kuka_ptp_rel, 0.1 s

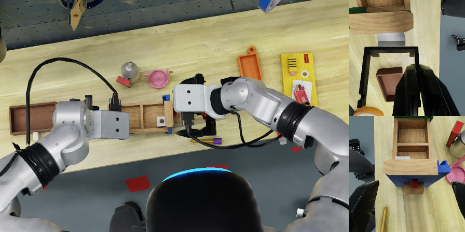R joints -62 -40 69 16 37 13 37, 267 6 98, 3 71 -70, 100 -5 -1, 81. L joints -73 69 -78 -18 -3 47 -62, 240 189 113, 0 4 -100, -100 9 1, 4. Camera 103 32 1029, 17 -2 -99, -11 -99 0

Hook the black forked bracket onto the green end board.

R: GRIP(81.7)
L: PTP_REL {A1 -0.08, A2 0.01, A3 -0.02, A4 0.00, A5 0.01, A6 -0.01, A7 -0.05}
L: GRIP(0.0)
